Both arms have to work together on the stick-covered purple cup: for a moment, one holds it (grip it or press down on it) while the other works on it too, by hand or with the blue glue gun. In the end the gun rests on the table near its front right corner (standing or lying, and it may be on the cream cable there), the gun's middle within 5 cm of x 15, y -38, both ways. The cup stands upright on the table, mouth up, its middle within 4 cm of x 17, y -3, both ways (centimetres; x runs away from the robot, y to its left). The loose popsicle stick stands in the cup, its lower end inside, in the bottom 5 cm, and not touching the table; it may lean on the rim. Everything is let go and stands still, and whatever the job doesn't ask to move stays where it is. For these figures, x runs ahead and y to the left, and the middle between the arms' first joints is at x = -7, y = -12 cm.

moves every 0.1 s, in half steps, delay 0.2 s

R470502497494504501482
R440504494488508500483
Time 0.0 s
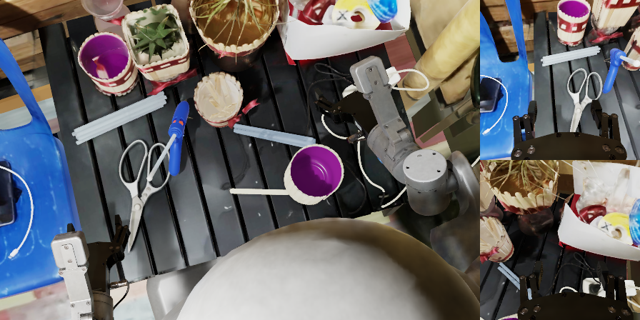C581 R541768323464559573589499545070e593718202 L440768265486557581598498518070e466700140

R428496495487508502489
R428494495487508502500
R426496495487510502500e452524528
R426498495487508504500e460522532
R426500495487506502500
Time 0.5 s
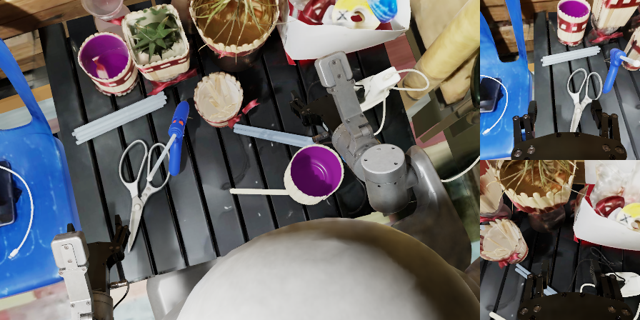C581 R526769320471568567593503536053e580723205 L440768265486557581598498518070e466700140

R425500497487508502500
R428498495487508502500
R428500495487508502500e442510528
R424504493486510502500e456512541
R430506496487508502500
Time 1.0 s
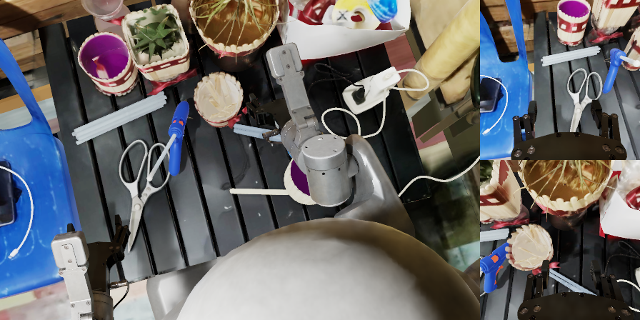C581 R510770318475575561595507529053e567727211 L440768265486557581598498518070e466700140

R430506496489506502500
R428510495488508500500
R432508496488506500500e484512570
R433508500490506500500
R435510501490508498500
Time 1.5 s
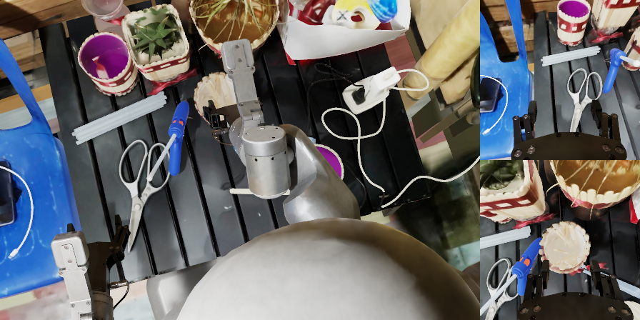C581 R493774316480583552597512519053e558729223 L440768265486557581598498518070e466700140

R436508497488506500500e479500573
R461500503494502499500
R472500507498502498500
R468506496494504501500
R466504498494504501500
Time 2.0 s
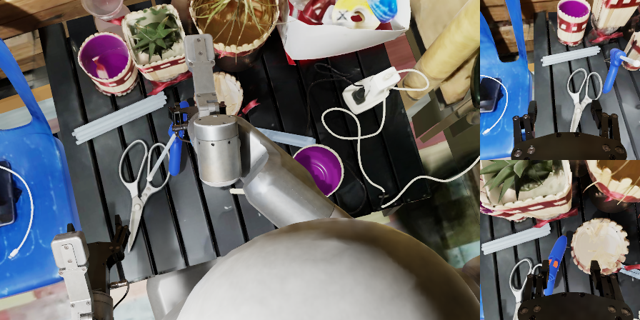C581 R479776315483588545598513512053e553729238 L440768265486557581598498518070e466700140

R473502501
R480500500498502500500
R484502499
R484502501498502500500
R484502499
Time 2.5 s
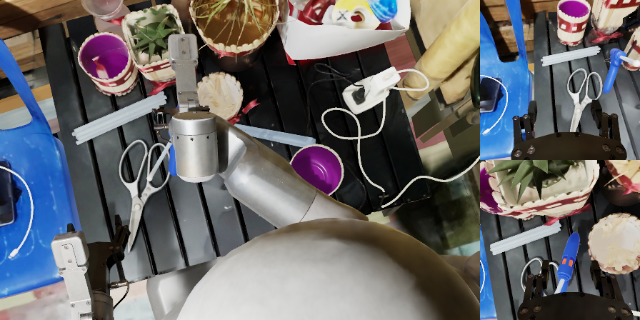C581 R473778314484590542599514509053e551728245 L440768265486557581598498518070e466700140

R486500500498500500500
R488502498
R494500501
Re503498515
Re504498513
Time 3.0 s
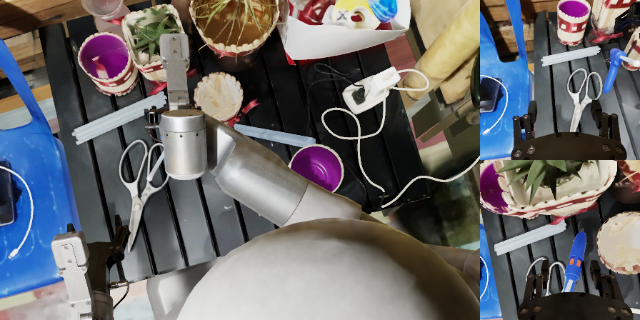C581 R470778314484590540599514508053e549727249 L440768265486557581598498518070e466700140

hold
hold
hold
R504524499493514495500
R507546495488526490500
R503532496491518492500
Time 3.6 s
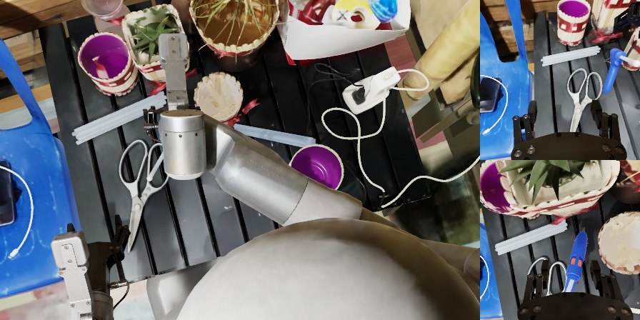C581 R471780313487591539599513503053e549727251 L440768265486557581598498518070e466700140

R500524500495510493500
R499528496495508491500
R501526496496506489500
R500520498495506491500
R500516498495504493500
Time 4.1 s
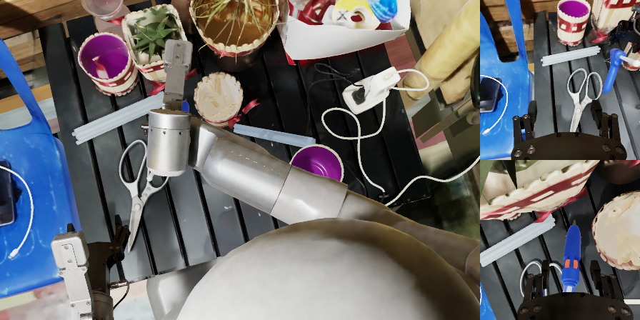C581 R471789312496594534599507491053e546724257 L440768265486557581598498518070e466700140

R500512498497504493500
R498510500499504494500
R498510500499504494500
R500508500499504494500
R500508500
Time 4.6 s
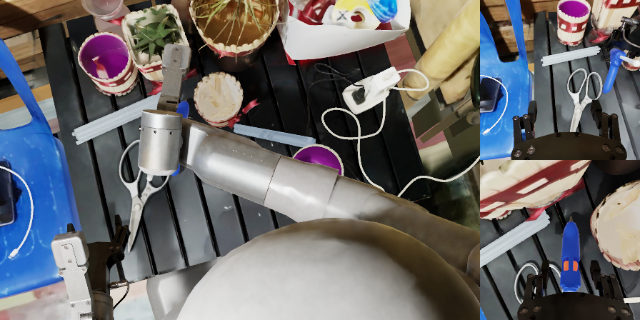C581 R471794311501595532599503487053e545721262 L440768265486557581598498518070e466700140

hold
hold
hold
hold
hold
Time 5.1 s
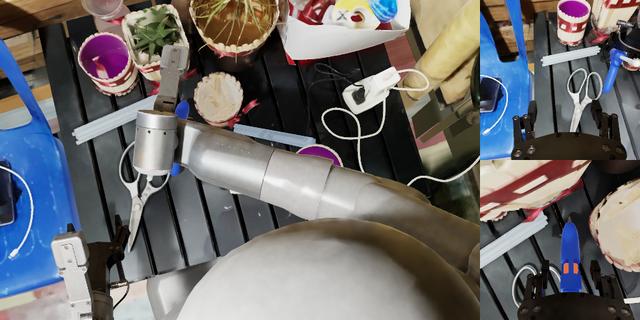C581 R471795311503595531599501486053e543720265 L440768265486557581598498518070e466700140

R500500500498500500460
R500500500498500500460
R500498500500500500460
R500498500500500500476
R500500500500500500476
R502500500500500500476
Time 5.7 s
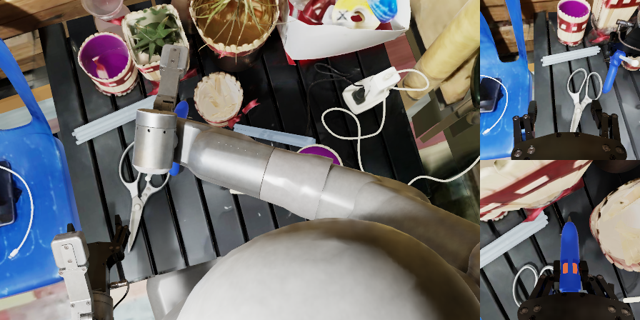C581 R471795311503595531599501486025e543720266 L440768265486557581598498518070e466700140

hold
hold
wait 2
R499474496502486511490 L500500500500500500468
R501474494503486509490 L500500500500500500468
R505490495500498498490 L500500500500500500479
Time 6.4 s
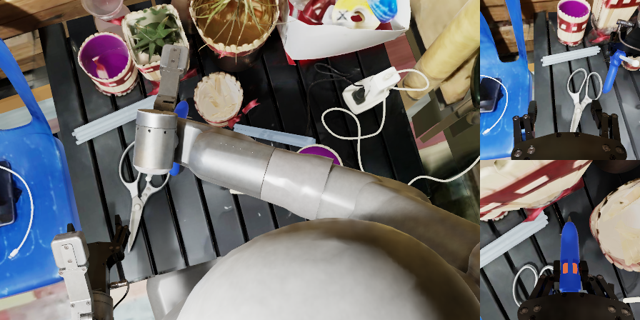C581 R471793311501595531599503489025e544720265 L440768265486557581598498518064e466700140

R502470490501486504490e490532407 L500500500500500500495
R503464505505486505490e486536396
R508494477493500505490e491524425
R507510485494502501490
R496500497
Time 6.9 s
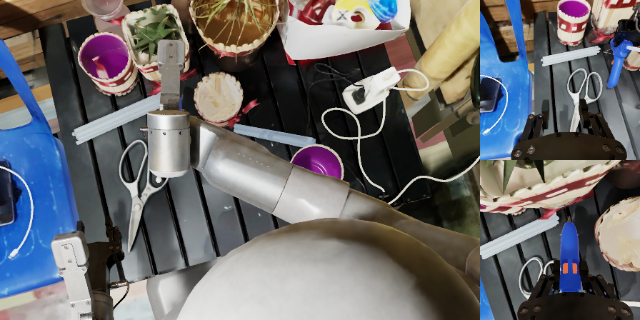C581 R471788310494594533600507498025e548725256 L440768265486557581598498518038e466700140

hold
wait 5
R501492494499486504490
R502484490499470508490
R506484489499464508490
R506486489499464506490e555502532
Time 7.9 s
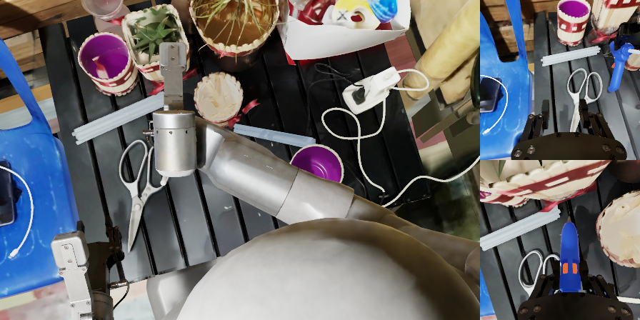C581 R471786309487594531599511509025e551726256 L440768265486557581598498518038e466700140

R508484489501464506490e556498538
R511480496503464507490
R517480493503464505490
R526480492504464503490
R532480493504464501490
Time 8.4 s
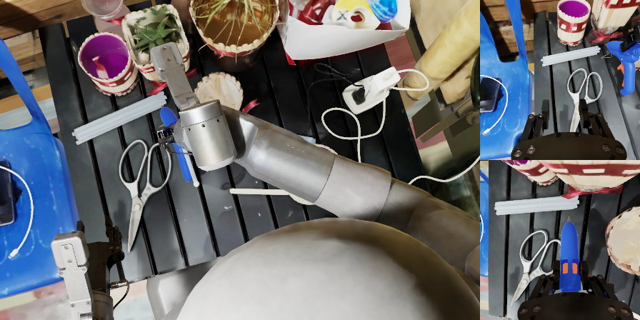C581 R472781306471593523589517542025e565726262 L440768265486557581598498518038e466700140

R536478494506464501490e563478546
R536478494506466501490e566470552 L529504511498514502500
R539478499507466497490 L557508522493526503500
R525486498504478499490 L543506520495520503500
R525486498504478501490e543464542 L545502522497520504500
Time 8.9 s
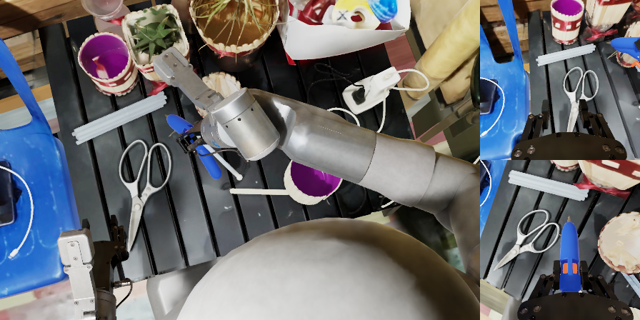C581 R480776303464592515571516569025e579721271 L445770266493559580600500509038e463701141

R534482492506468499490e553450554 L561508525493528505500
R532484506509478497490 L545504520495520503500
R539482507506482499490 L537500519498518502500
R556474504506476499490e565442536 L549504521495524503500
R561476511509478497490e564434540 L545504522497522504500
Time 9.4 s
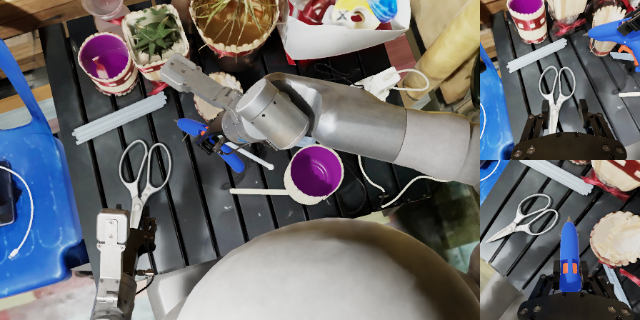C581 R486771302460591510555515582025e590712280 L457771271506563578600502490038e456706145

R562474515509480497490 L543504522497520504500
R565472511509480497490 L547506520495522503500
R571472512509480497490 L549504523495522503500
R543484508504488499490e542440517 L526502515499514504500
R545488508506490499490e540436513 L528500515500514502500
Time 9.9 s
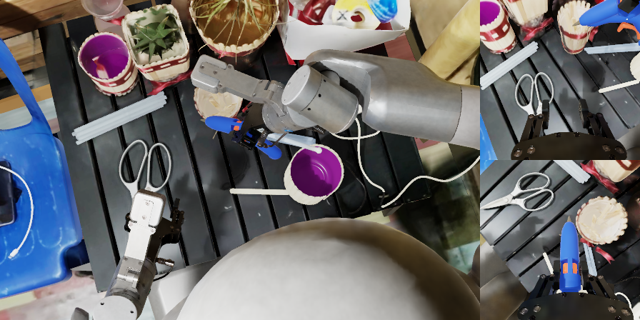C581 R502764304459591507537510592025e605698285 L469773275519567572596504471038e449711151

R562482507508484499490 L542506515495520503500
R575480511509482497490 L549504523495522503500
R545488508504490499490 L527502517498512502500
R546496504502494500490 L525502517500514502500
R563498499504490503490 L540506515495520503500
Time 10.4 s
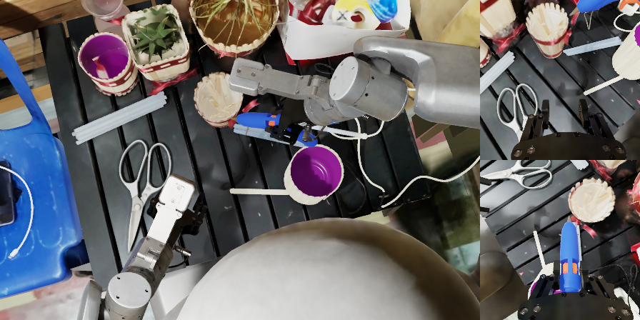C581 R514761305459591507527505596025e617684285 L477774279527569567591505458038e445716158

R581500504504492499490 L545506522495522505500
R550500503 L527500517499514504500
R547500500502494500490 L527500517500514502500
R560498496504490503490 L540506515495518503500
R581502502504492501490 L545506522495522503500
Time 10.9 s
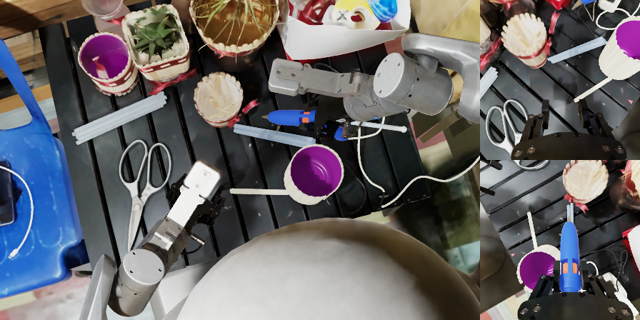C581 R527760306457590506520503598025e626675278 L486776282535572560583505445038e441721167

R549502500 L527500517500514502500
R550506495502496500490 L525500519499512504500
R561508488504492503490 L542506517495518503500
R578516485502494500490 L548504525497522504500
R571524476500494502490 L546504526497522504500
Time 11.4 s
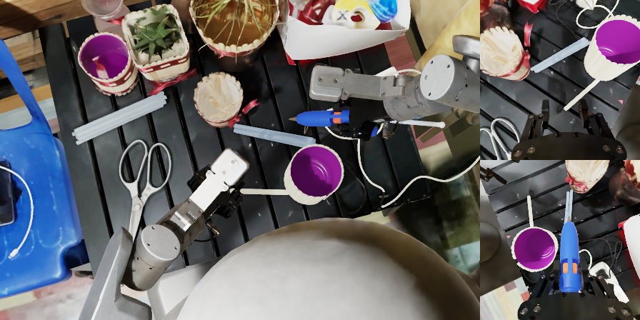C581 R540759305454589505512500599025e634667269 L496778285542575551574504433038e439725178

R568532469500494502490 L546502524495522503500
R565536463498494502490 L546502524497522504500
R541524473 L527500519500514502500
R541524475498498500490 L527502517497514504500
R550530468499494504490 L540504517495520503500
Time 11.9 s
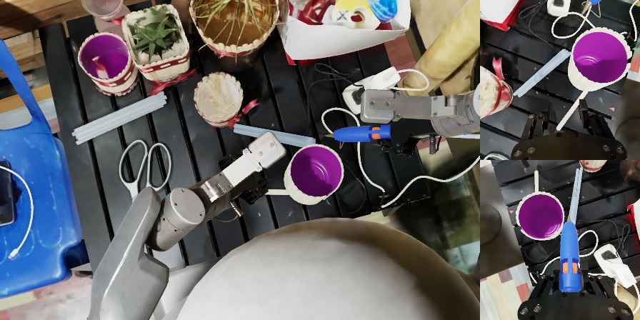C581 R557765299451587503506500600025e639659258 L508779290549578539559503419038e438728196

R561536464498496502490 L545502522497520504500
R543524473 L527500519499512504500
R534520478498498500490 L522500514500510502500
R532518479500496502490 L522502512498512502500
R532520479 L522502512498510502500
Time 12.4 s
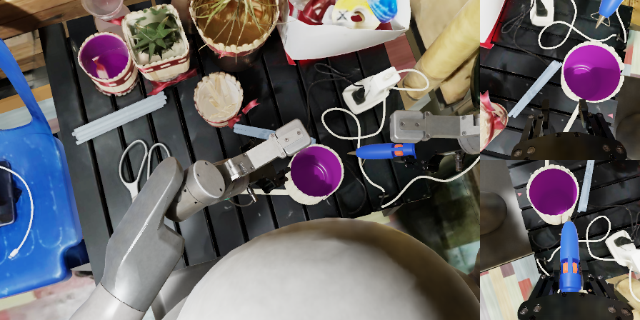C581 R566771293448585501501500600025e640656255 L516780293552580529547501412038e439729208

R525516482500498500490 L518500513500508502500
R521512485 L515500509500508502500
R520512487 L511500506
R516510489 L509500506500504500500
R514508488498498500490 L510502504500504500500
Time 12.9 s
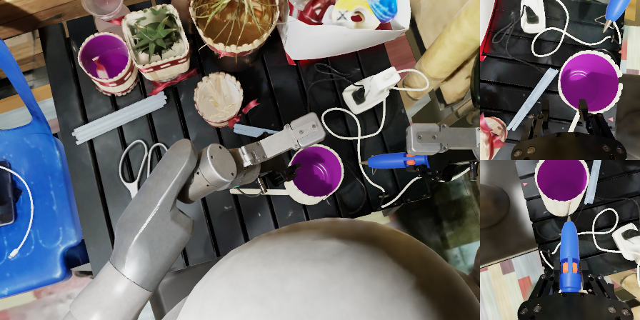C581 R571774290447585501500499600025e640655254 L521781295553582524541500409038e441728215

R514508490 L509500506500504500500
R514508488 L511500504500506500500
R512508488500500502490 L508500503
R509506494 L504500503
R507504495
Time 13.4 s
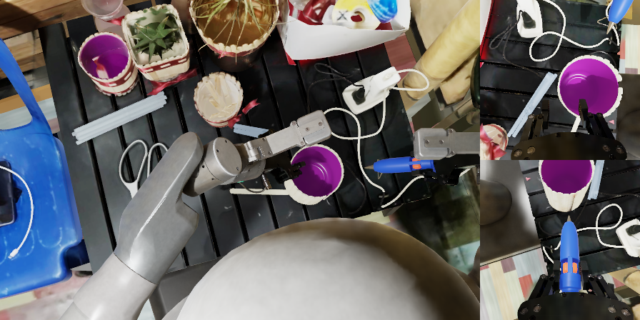C581 R574775289446584500499499600025e640655254 L523781296554582522538500407038e442728217

R503502494
R503502494
R503502494
R501502496
hold
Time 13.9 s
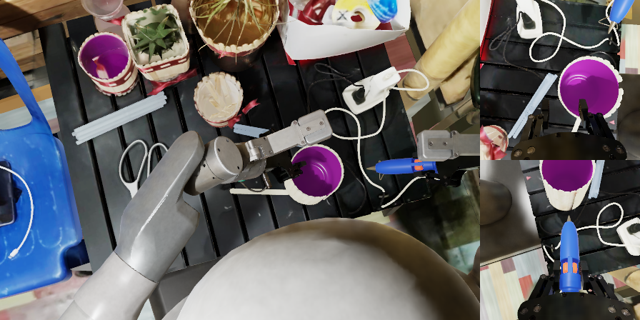C581 R574775289446584500499500600025e640655254 L523781296554582522538500407038e442728218

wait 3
R488504498 L509516506
R478506498 L516530511
R474506497 L519532509
R486504498 L511518504
R488502498 L510514502
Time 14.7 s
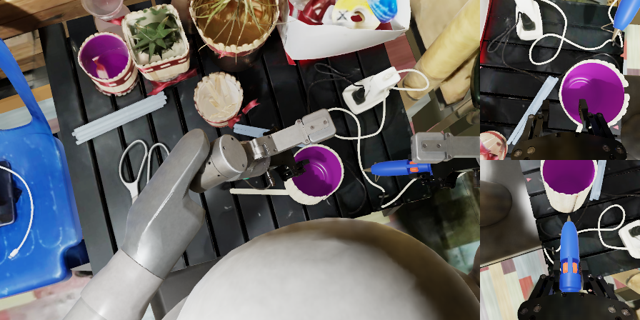C581 R572777288447585500499500600025e640656255 L525786298554582522537500407038e444728219

R488504498 L510516504
R486504500500500502490 L510518502
R490502498 L508514501
R492502499 L508512501
R492502499 L508512501
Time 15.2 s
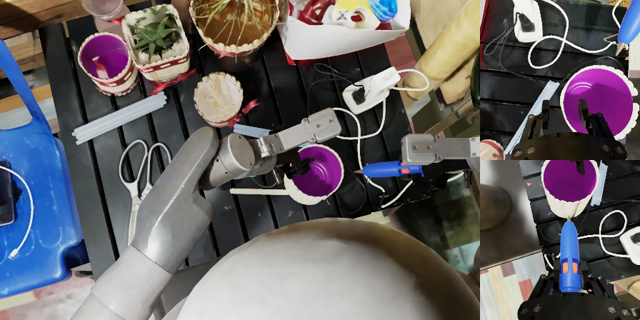C581 R569777288446584500499499600025e640657256 L527789299554582522537500407038e447729220

R490502498 L508512501
R490502500 L506512501e500496510
R494502499 L504508499e496496511
hold
hold
